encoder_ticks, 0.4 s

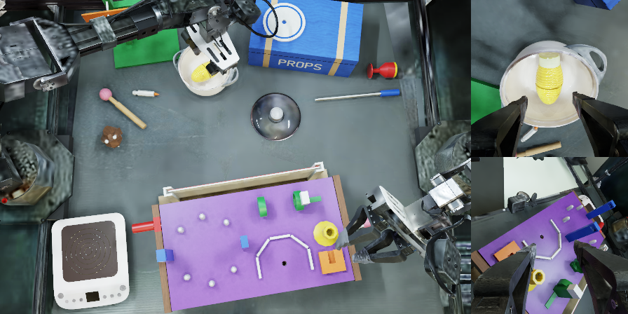R joints 26 -37 52 20 13 -63, -168 -162 248, -47 75 -47, 47 66 58, 41. L joints 31 29 -10 0 73 -4, 241 79 70, -3 5 -100, -83 -56 0, 51. Camera -163 12 949, 21 1 -98, -2 -100 -1
2343,1629,2638,2270,2194,1334,41,2401,2381,1934,2050,2879,1999,51

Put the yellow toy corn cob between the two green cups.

2315,1621,2691,2321,2066,1480,42,2401,2381,1933,2050,2880,1999,51
